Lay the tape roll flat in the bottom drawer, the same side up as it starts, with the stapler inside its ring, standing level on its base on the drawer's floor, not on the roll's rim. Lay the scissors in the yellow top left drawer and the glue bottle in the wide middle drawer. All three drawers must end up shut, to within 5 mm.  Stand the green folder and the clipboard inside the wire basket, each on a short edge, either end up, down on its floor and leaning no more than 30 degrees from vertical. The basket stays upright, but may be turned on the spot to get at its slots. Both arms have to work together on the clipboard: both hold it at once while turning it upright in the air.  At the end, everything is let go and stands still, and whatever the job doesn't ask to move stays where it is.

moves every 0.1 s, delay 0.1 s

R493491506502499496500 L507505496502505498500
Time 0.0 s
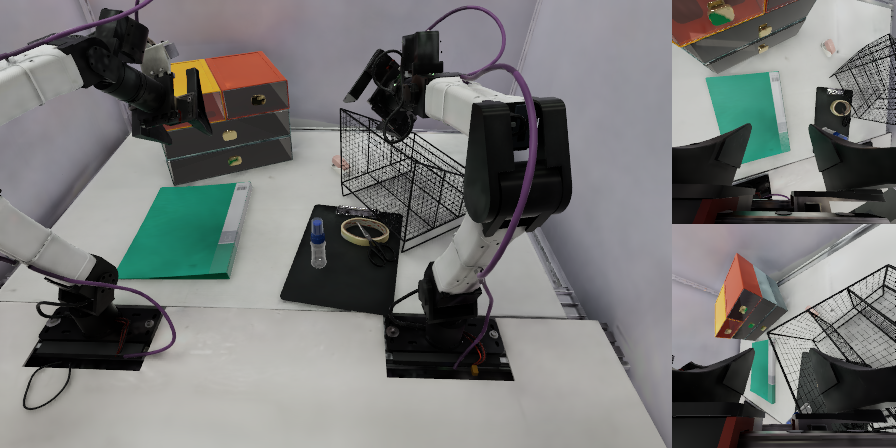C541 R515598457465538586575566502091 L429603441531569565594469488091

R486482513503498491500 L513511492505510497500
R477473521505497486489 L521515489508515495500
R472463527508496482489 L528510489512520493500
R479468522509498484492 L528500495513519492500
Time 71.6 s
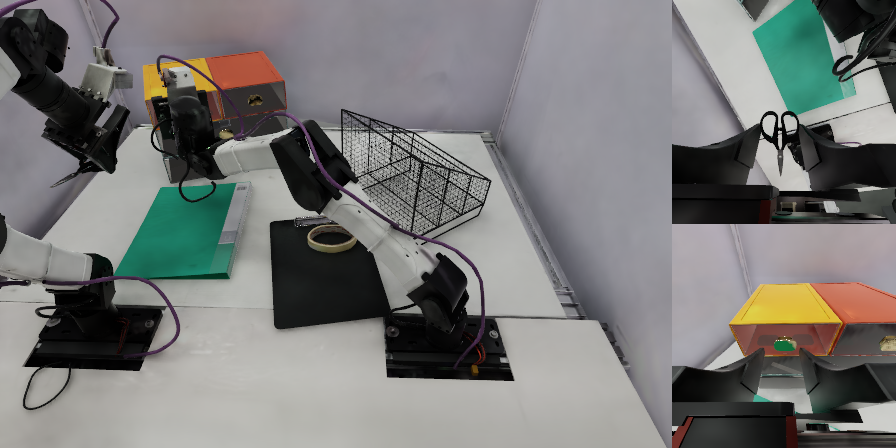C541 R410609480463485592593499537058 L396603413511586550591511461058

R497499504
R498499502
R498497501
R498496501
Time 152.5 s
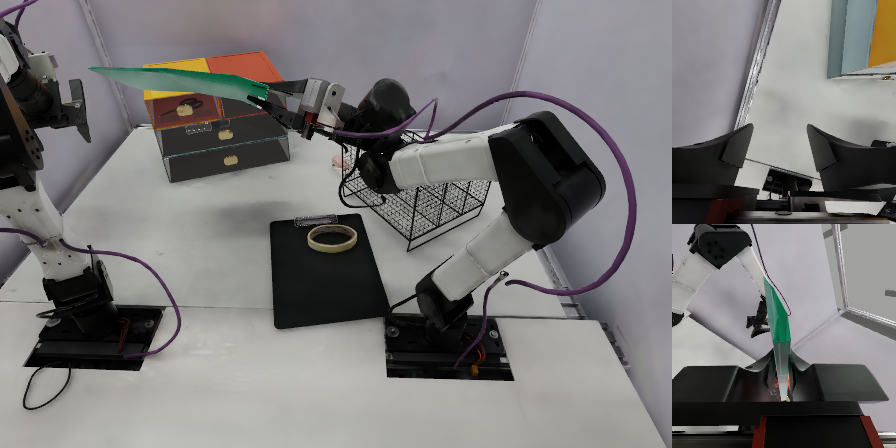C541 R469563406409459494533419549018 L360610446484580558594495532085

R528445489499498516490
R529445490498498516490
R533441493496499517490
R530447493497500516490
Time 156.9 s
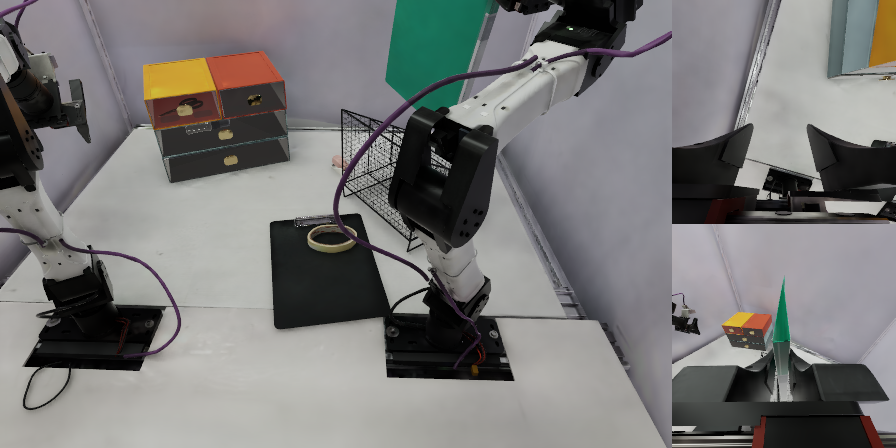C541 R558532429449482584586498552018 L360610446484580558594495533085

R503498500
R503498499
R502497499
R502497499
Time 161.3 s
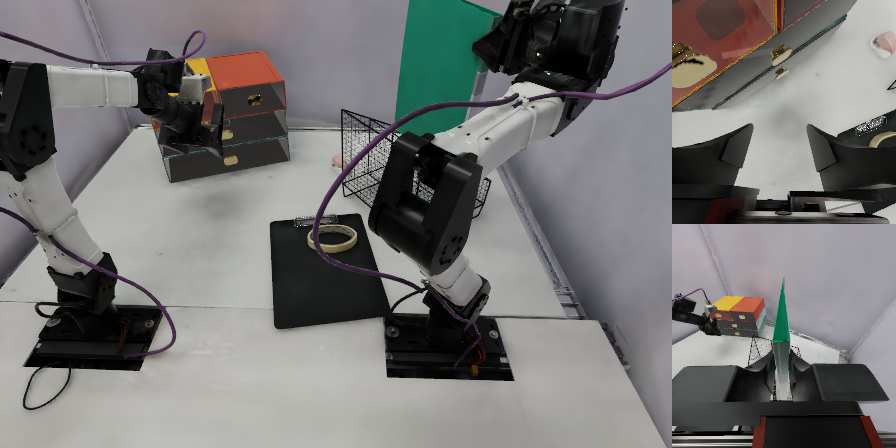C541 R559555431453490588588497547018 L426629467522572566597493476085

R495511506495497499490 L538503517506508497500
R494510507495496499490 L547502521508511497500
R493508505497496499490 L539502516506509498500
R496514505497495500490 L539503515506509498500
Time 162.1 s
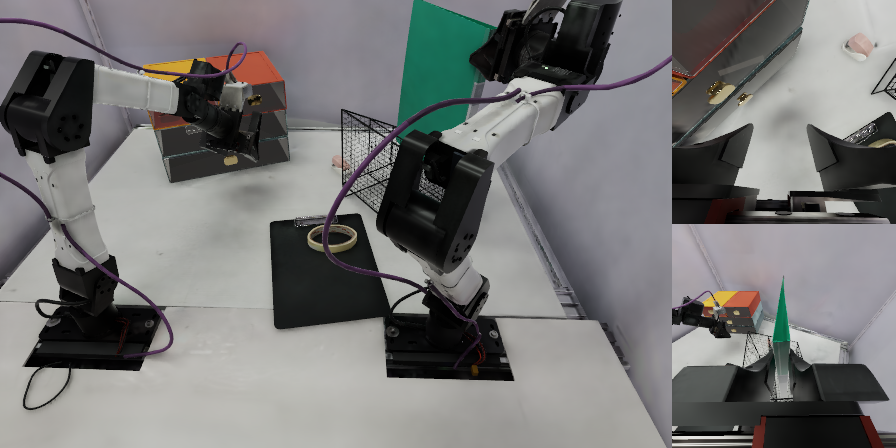C541 R561562435456495590590502544018 L446636474532569564592493462085

R501526506499493502490 L542503513506512498500
R502531507499493503490 L550503517507514498500
R500525505499493503490 L541503512506512498500
R499520503499493503490 L542505510505512498500
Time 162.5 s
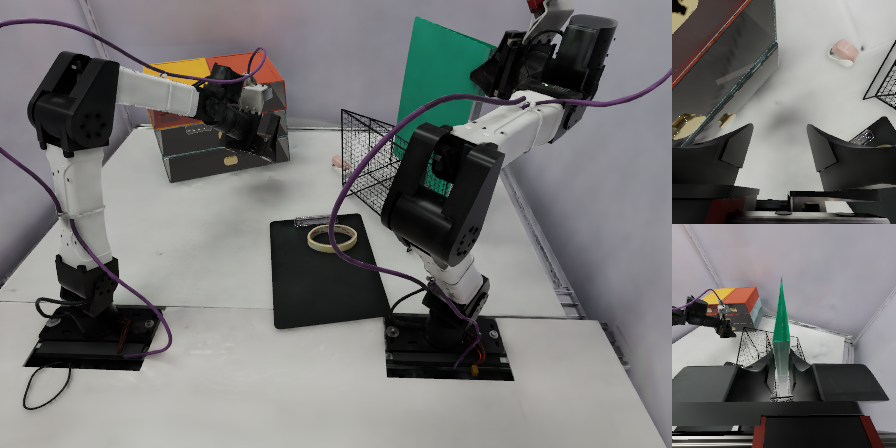C541 R564571438457497590590507544018 L457639478538568563588494454085

R498515502500493502490 L542505510505513498500
R498517502500493502490 L550505515506514497500
R497515501500493502490 L542504510506512498500
R496515501499493502490 L542506507505513498500
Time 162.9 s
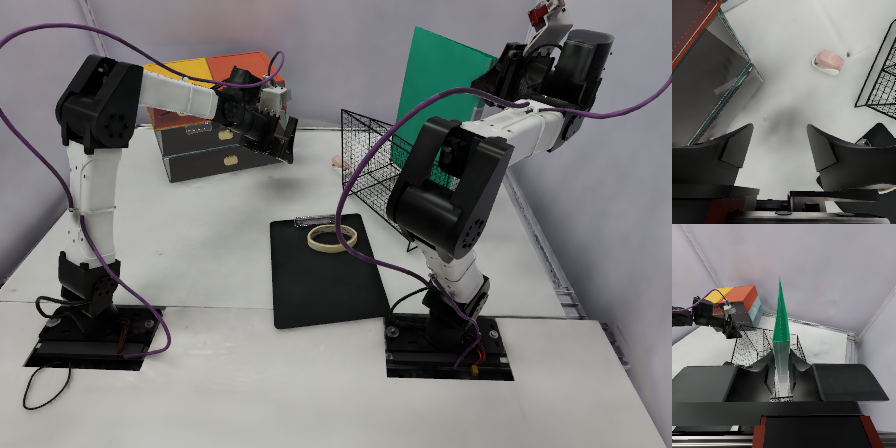C541 R565575439457497590589510543018 L467641482544566561584495446085

R495512500500493502490 L543505508505513498500
R496512500500492502490 L550504514506514497500
R495512499499493502490 L541505508505512498500
R495512499499493502490 L542508505504513499500
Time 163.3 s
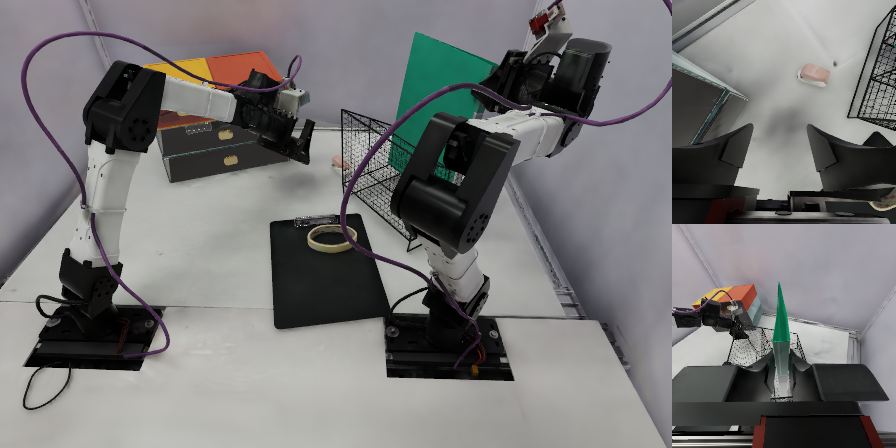C541 R567578441457497590589512543018 L478644486550563559579496439085

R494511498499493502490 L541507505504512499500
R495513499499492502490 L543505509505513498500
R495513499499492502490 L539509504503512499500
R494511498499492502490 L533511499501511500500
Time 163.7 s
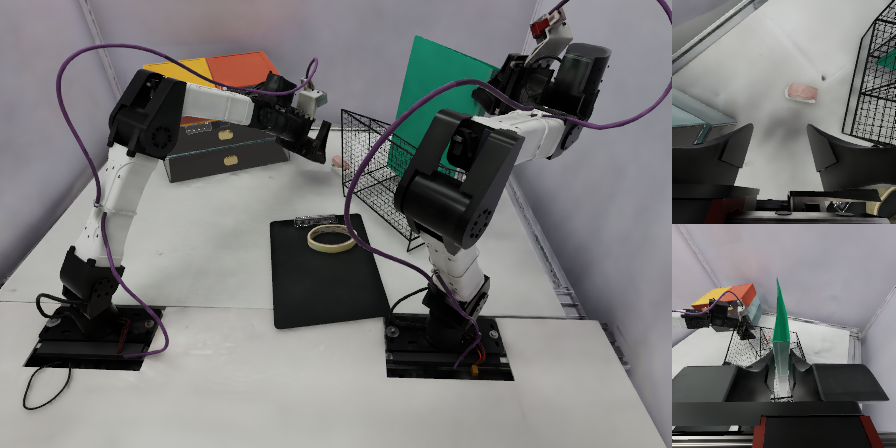C541 R567580442457497590589513543018 L488645491555560558573498432085

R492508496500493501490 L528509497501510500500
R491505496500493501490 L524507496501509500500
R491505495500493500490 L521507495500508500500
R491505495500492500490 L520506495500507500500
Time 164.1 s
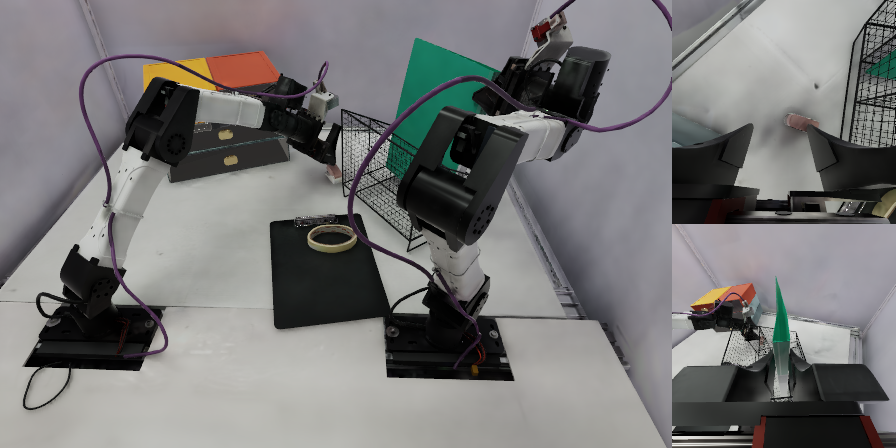C541 R568581442457497590589515543018 L494647493559559555569498428085

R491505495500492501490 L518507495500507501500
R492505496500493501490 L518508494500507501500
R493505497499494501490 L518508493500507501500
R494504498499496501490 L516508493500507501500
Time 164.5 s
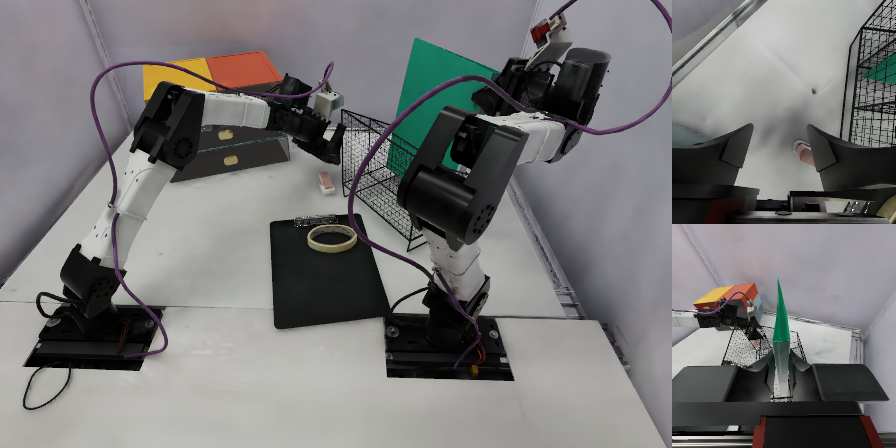C541 R567581442454496589588513546018 L497648494560559554568499426085

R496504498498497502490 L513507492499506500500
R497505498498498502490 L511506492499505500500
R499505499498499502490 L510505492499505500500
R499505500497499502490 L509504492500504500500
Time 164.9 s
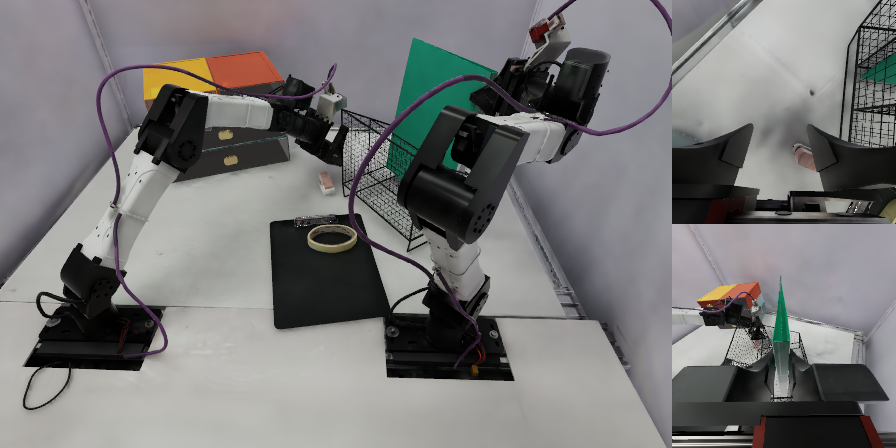C541 R566581441452496588587512548018 L499648494561559553566499425085

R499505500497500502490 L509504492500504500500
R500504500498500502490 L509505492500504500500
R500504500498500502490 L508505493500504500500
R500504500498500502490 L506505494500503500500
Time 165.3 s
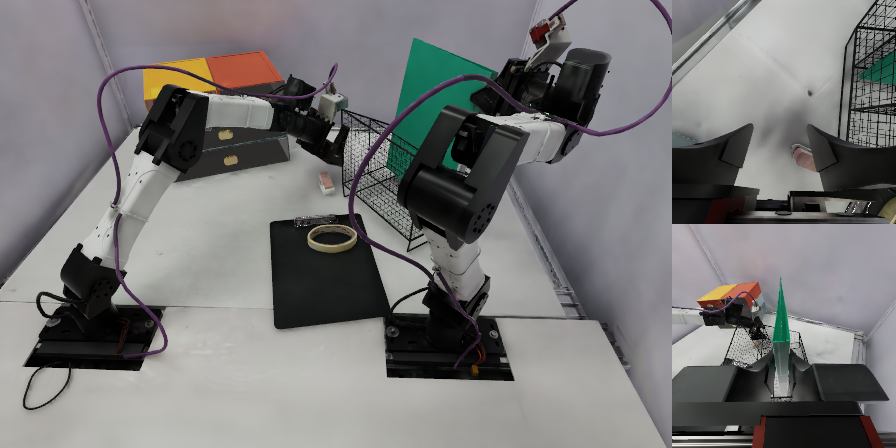C541 R567581441452496588587512548018 L500648493562559552565499424085

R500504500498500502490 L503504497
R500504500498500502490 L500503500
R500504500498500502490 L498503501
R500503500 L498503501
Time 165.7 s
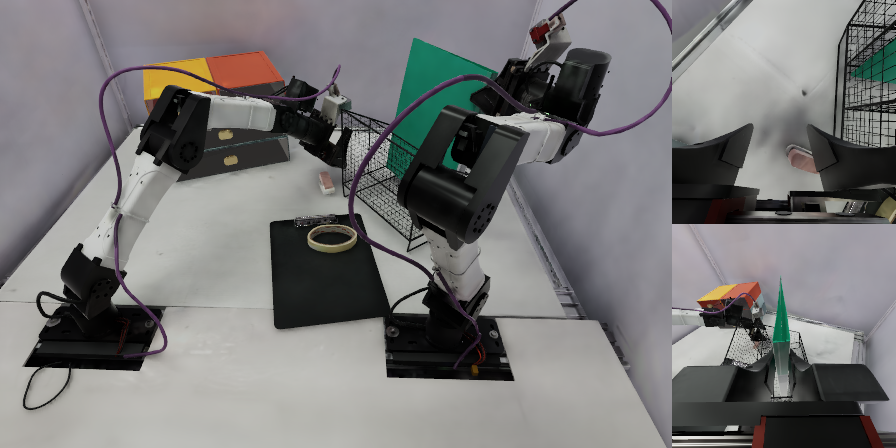C541 R567581441452496588587512548018 L502649492563559551563499423085

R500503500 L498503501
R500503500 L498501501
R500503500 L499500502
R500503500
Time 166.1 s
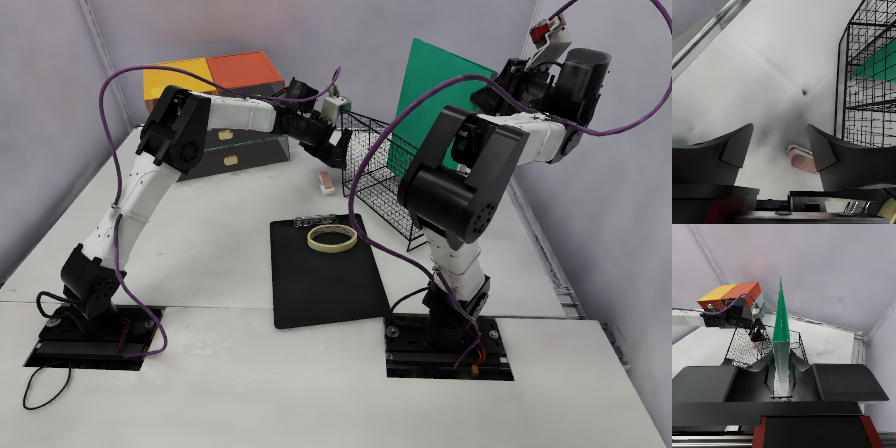C541 R567581441452496588587512548018 L502650491563559551563499423085

R500503500 L498500501
R500503500
R500503500
R500503500
R500503500498500502540 L494493495500505500500
R500503500498500502540 L489487489500509499500
R500502500499500501540 L484482480501515499500
R501494501503501496512 L481468478503518496500
R501489500506501494508 L482458478506521494500
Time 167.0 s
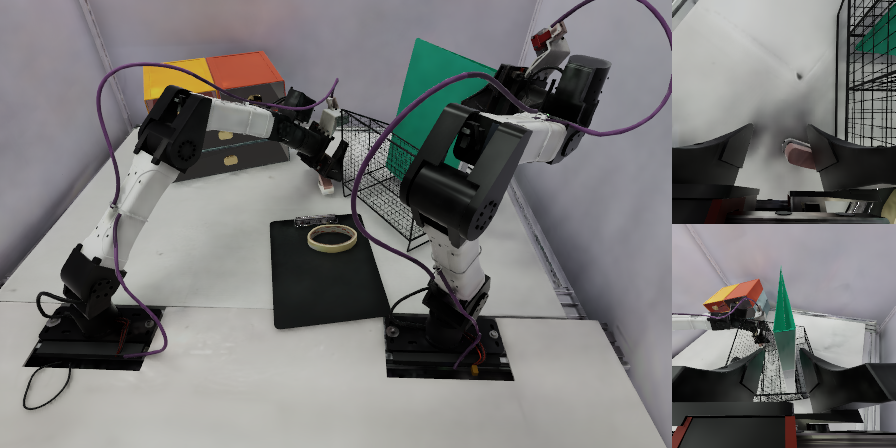C541 R566585441452499587585522548061 L498656486565563542557496418085

R501488500506501494500 L487462477507522493500
R501488500506501494500 L492473475507523493500
R500490500505501495500 L494484473506522493500
R506492494504504496500 L496488476505520494500
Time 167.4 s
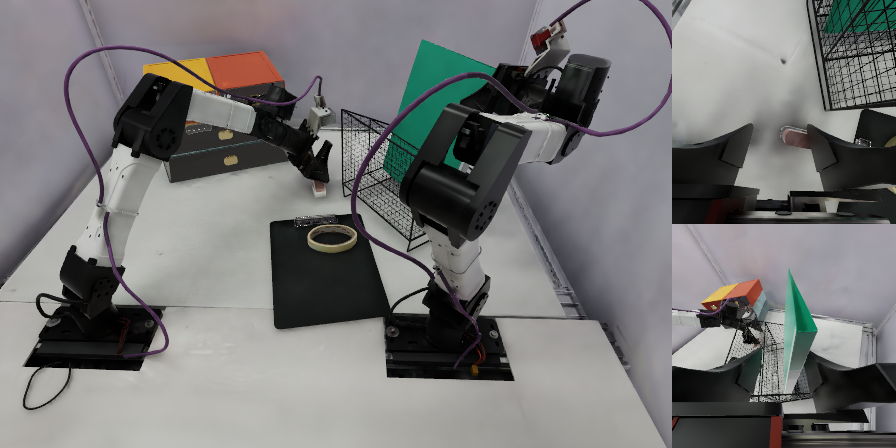C541 R566584441451498587586519548066 L493652478574560531541496409085

R511494489502506498500 L496487481505516495500
R513498486501507500500 L497484487505513495500
R510501489499505501500 L497483491504509496500
R506505491498503502500 L497482495503506497500
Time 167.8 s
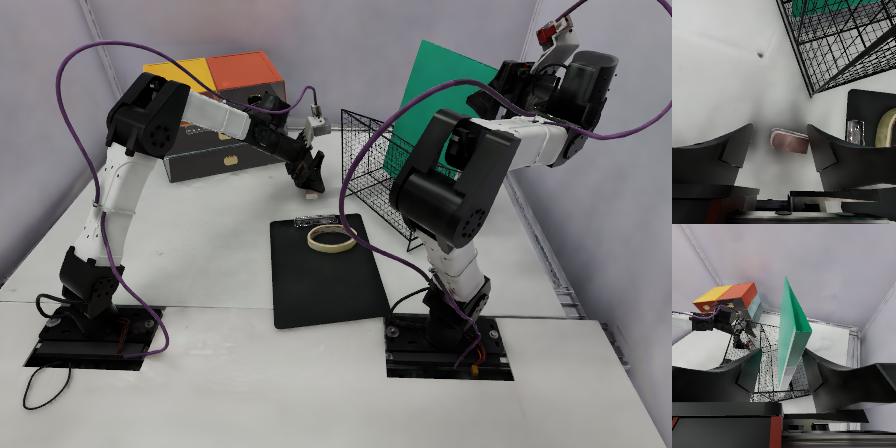C541 R570581438457496590589512543066 L492654472580557520527497404085

R505505492498502503500 L498481498503503498500
R505506492497502504500 L498480500502502498500
R505506491497502504500 L498480500502501498500
R505505492497502504500 L498480500502501498500
